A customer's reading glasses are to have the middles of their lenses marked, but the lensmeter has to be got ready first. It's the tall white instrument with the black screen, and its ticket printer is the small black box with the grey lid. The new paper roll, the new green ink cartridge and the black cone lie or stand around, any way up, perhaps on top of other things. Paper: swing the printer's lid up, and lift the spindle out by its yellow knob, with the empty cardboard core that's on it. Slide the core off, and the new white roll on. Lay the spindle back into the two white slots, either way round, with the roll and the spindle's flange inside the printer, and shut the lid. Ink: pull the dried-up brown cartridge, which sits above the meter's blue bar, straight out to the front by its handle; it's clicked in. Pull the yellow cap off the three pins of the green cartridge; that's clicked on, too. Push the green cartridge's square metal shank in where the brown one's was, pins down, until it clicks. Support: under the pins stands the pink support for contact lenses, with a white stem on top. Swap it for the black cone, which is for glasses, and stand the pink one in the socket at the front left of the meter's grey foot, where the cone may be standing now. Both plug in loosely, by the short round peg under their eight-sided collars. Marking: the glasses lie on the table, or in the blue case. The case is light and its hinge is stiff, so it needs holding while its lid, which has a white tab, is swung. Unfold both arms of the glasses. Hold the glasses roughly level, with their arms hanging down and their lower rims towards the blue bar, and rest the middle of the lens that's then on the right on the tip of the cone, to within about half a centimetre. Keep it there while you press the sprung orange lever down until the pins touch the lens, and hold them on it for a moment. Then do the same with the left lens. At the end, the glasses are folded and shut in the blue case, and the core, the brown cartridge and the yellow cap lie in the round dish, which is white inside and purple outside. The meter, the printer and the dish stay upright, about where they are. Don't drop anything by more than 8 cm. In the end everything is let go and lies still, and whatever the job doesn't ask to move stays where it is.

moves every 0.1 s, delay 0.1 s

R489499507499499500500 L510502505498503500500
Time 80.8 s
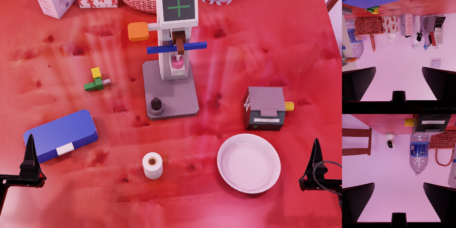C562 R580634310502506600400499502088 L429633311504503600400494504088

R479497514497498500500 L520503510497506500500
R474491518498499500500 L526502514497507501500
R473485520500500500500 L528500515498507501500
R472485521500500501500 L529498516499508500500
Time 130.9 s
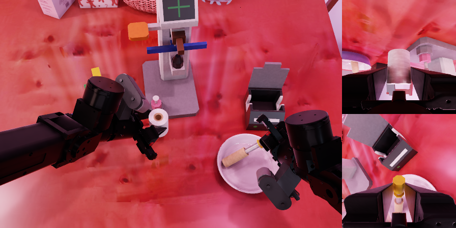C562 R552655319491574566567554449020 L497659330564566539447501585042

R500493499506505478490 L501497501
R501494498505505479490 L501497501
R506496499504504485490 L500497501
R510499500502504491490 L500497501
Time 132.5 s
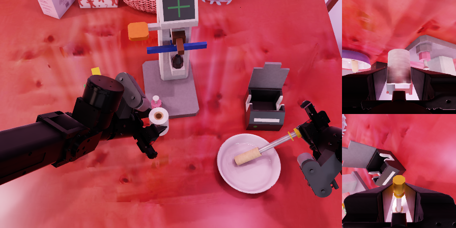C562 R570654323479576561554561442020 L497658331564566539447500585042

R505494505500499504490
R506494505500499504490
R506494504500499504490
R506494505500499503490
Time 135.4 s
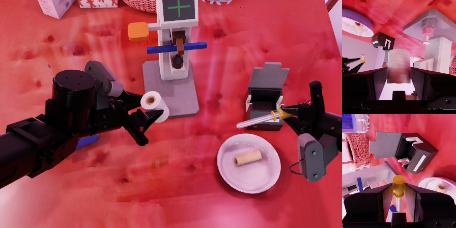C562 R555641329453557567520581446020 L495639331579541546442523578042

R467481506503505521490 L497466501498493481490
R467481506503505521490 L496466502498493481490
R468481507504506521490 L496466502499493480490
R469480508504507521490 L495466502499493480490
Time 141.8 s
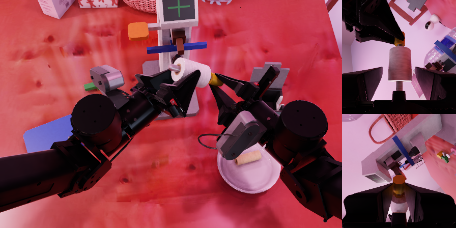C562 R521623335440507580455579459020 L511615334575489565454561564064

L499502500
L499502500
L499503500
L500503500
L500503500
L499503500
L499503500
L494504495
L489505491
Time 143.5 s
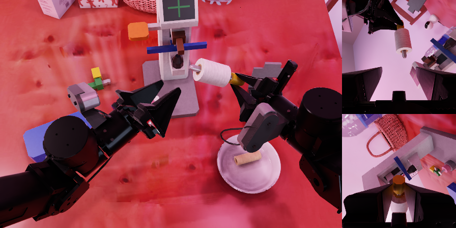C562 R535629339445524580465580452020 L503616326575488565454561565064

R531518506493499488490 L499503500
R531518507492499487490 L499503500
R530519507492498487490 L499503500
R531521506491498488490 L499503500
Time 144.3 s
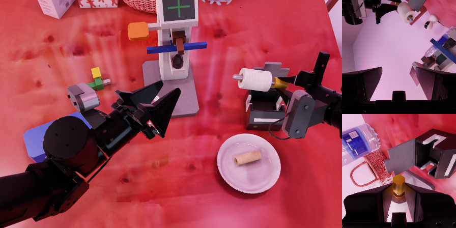C562 R561642346459554574487577437020 L503616325575489565454561565064

R517513502494498493490
R511514500495498495490
R510516501496498496490
R512516502497499496490
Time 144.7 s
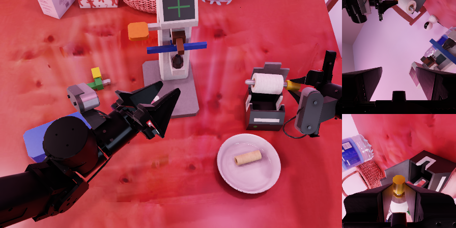C562 R567647347463561570494573432020 L502616325575489565454561564064

R510513501497499496490
R506508501498499497490
R503509500
R500510499
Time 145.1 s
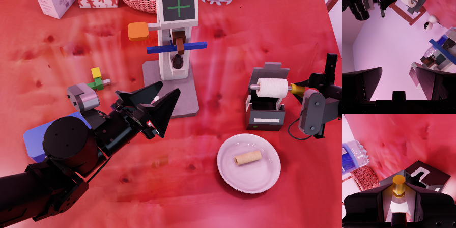C562 R570651348466564568497572431020 L502616325575489565454561564064

R499510499
R499511498
R499511498
R499511498
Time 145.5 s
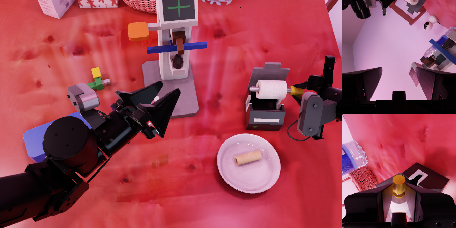C562 R570653349466564569497572431020 L502616325575489565454561564064

R499508498
R499505497
R499504497
R499504497
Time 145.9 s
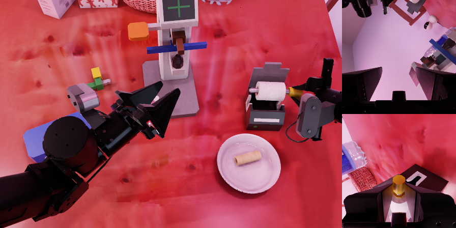C562 R570654349466564569497572431020 L502616325575489565454561564064

R499503497
R499503497
R499503497
R499503497
R499504497
R499503498
R499502499
R499501499
hold
R499502499
R499501499
R499501499
R499501499
R499501499
R498501499
R498501499
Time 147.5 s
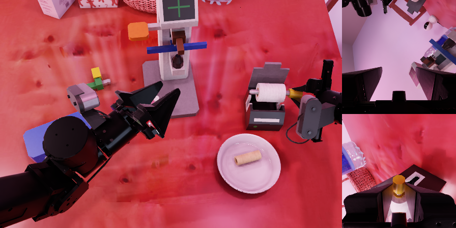C562 R571655348466565568497572430020 L502616325575489565454561564064

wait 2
R499507499
R499513498500500502490
R500518499
R500517501
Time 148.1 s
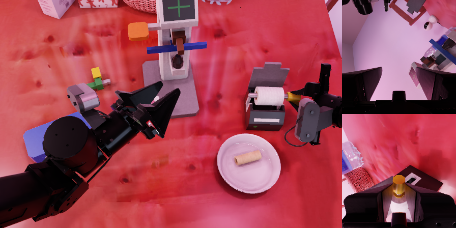C562 R570660347465565567497571430020 L502616325575489565454561564064

R500511502
R500510501
R500509501
R500509500
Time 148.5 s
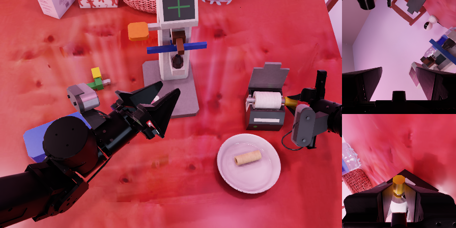C562 R570664348465564568497572430020 L502616325575489565454561564064

R500507500
R500505500
R500505500
R500506500
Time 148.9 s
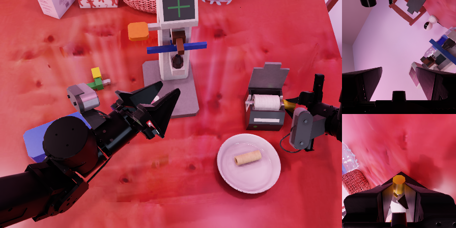C562 R570666348465564568497572431020 L502616325575489565454561564064

R500508500
R500505500
hold
hold
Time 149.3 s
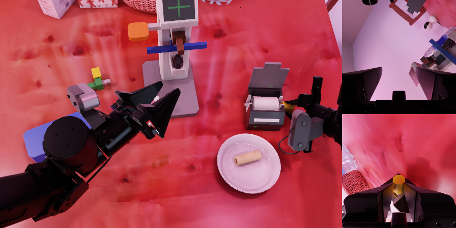C562 R570668348465564568497572430020 L502616325575489565454561564064

hold
hold
R500500500500500500517
R500500500500500500517
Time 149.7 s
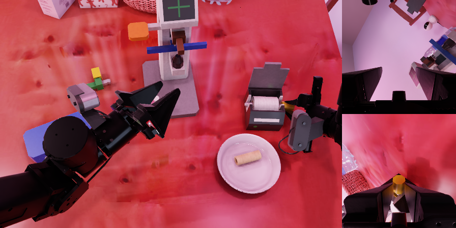C562 R570668348465564568496572431021 L502616325575489565454561564064

R500500500500500500514
hold
hold
hold
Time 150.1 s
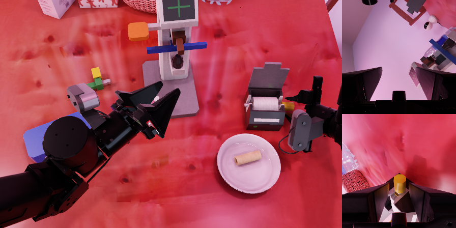C562 R570668348464564568496572431035 L502616325575489565454561564064

hold
R504495492
R508488486
R507473479498499501500
R504464474496499502500
R494455480491498505500
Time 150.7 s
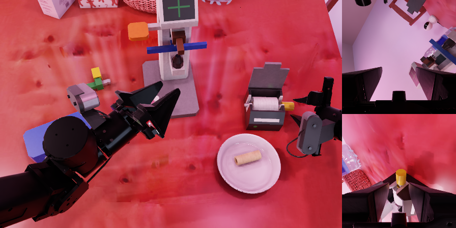C562 R573659341464564568494571430035 L502616325575489565454561564064

R485451489487498507500
R477455507484499509511
R473464519481500511511
R477484526484500509506
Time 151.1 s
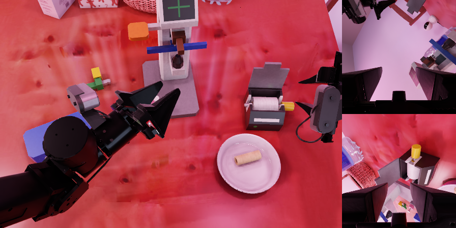C562 R566641345456570556489558419045 L502616325575489565454561564064

R480498527487500507500
R485507521492500504500
R487507516496500503500
R488508512
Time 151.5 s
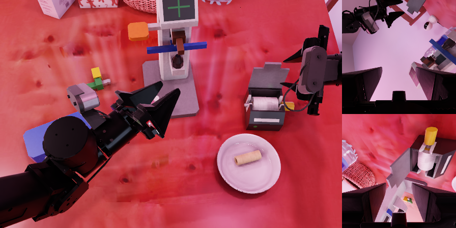C562 R561642354452574547485547413046 L502616325575489565454561564064

R488510512
R491508505
R494508498501499499500
R498505484503498496500
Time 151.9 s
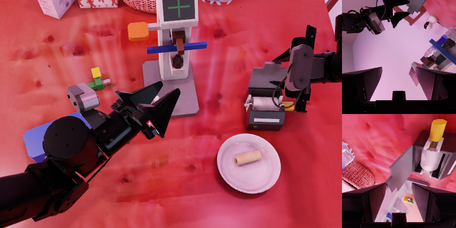C562 R557646356450572548485547413046 L502616325575489565454561564064

R500504471504497494500
R501507467506495493485
R502511469507494493485
R501508482505495495491
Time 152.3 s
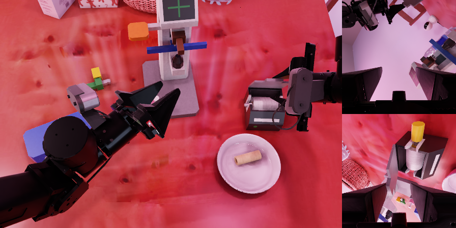C562 R557649343452573549492552415033 L502616325575489565454561564064

R501510489505496495494
R501514490506496494495
R501517488505496494500
R501509494504497496500
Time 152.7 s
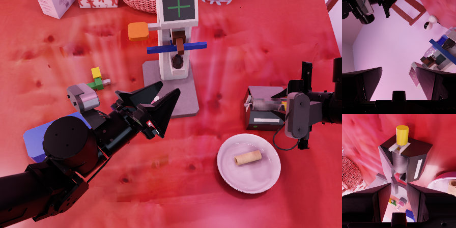C562 R557655338454573550499556417027 L502616325575489565454561564064

R501506498504498497500
R501507498504498497500
R501509497503498496500
R501507498503498497500
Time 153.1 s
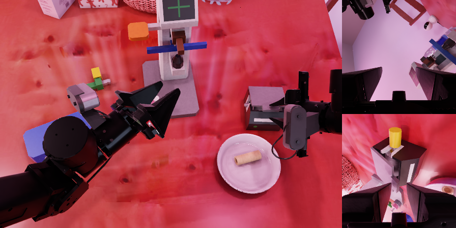C562 R557658337454573551502558419027 L502616325575489565454561564064

R501506499503499497500
R500506499502499497500
R501507500502499497500
R501507499502498497500
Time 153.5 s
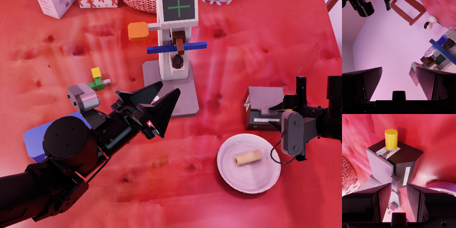C562 R557660336455572552504560420027 L502616325575489565454561564064

R501505500
R501502500
hold
hold
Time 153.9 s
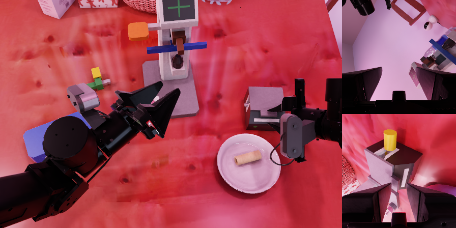C562 R557661336455572552506561421027 L502616325575489565454561564064

hold
hold
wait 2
R504494493 L491506506500502506500
R507487485 L481511511501505511500
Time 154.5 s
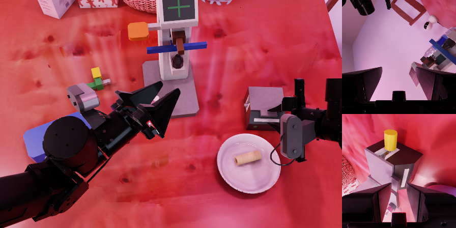C562 R557661335456573552507561421027 L501617326576491565453560564064

R497479488504498502500 L476516514502508515500
R486475495509495504500 L475518515503510517500
R484480499509495505500 L484512509502508513500
R479479505511495506500 L485514509502508513500
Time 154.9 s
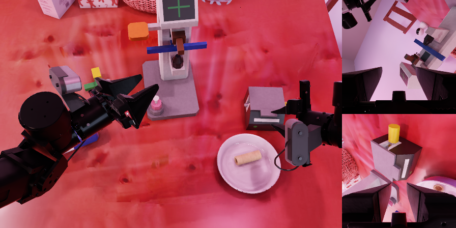C562 R556654332453568556508567426027 L491623333581504559448549570064

R472477509514494507500 L480517512502509514500
R475478509513494506500 L482515511502506512500
R476477510513494506500 L483517509502507512500
R473476510514494506500 L480519512502508514500
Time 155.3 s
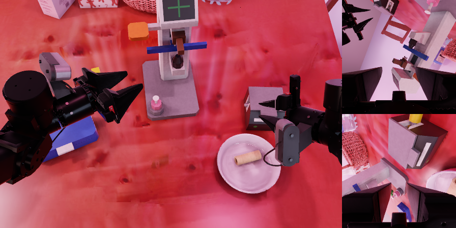C562 R548649335447558562510577437027 L484628337584515552447539575064

R476479509513494506500 L481517511502507512500
R476479509513494506500 L482519509502508512500
R473477510514493507500 L479522512502509514500
R476478508513494506500 L481519511502507512500
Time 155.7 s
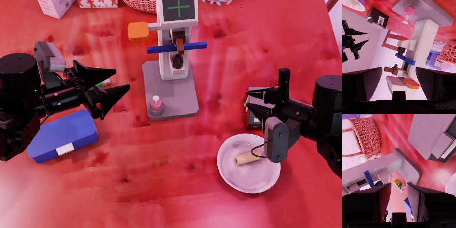C562 R538642338439544566510587452027 L476635343585528545448528580064

R476477509513494506509 L481521510502507513472
R474476509514494506509 L479522512502508514472
R477478508513494506506 L480520510502507512484
R477475510514494506500 L481522508501508512500
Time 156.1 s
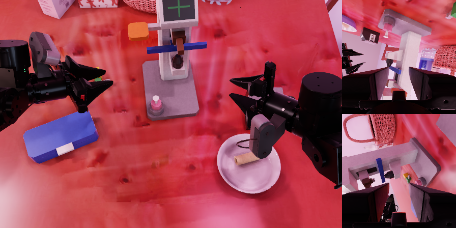C562 R530637341433531567508594466035 L467643348582541540450517585037

R474473511515494506500 L479523511502509513500
R475474509514494506500 L481522510501507512500
R477474508514494506500 L481524509501507512500
R476474509515494506500 L479526512502507513500
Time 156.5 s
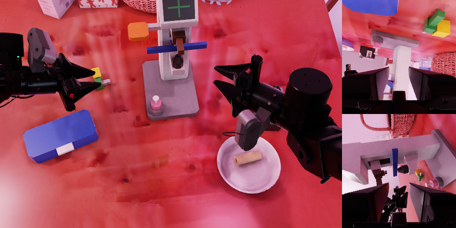C562 R522631345427517567505598481036 L460650352578552534456508589037

R476475508514494506500 L479526511501507513500
R481479506511495504500 L480524509501506512500
R487483504509496503500 L484521507501506510500
R490486503507497503500 L486520507500505508500
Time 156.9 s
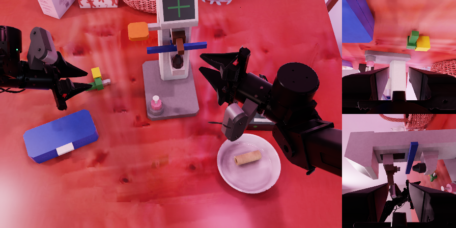C562 R515625347423505564502600494036 L452659357572563530462499592037

R491488503506497502500 L489517505500504507500
R492489502505497502500 L491513504500503506500
R495491501504498502500 L495508502500502503500
R497494500502499501500 L496507502499501502500
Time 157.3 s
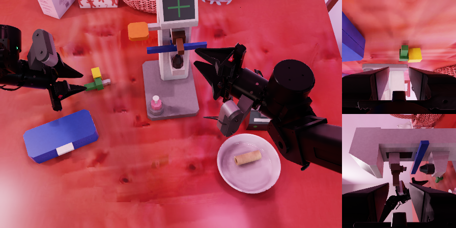C562 R513624348422501563500600499036 L449664359568568529466494594037

R498494500 L496507502499501502500
R499495501 L495508502499501502500
R499494501 L495508502499501502500
R499494501 L495508502499501502500
